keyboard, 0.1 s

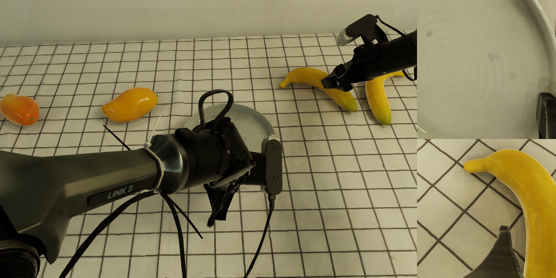R 262 517 578, -43 76 49, 77 2 63, 64. L 6 524 323, 2 92 40, -8 40 -91, 3. Camera 579, -3 78 62, 100 4 0

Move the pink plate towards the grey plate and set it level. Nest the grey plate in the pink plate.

L> x3
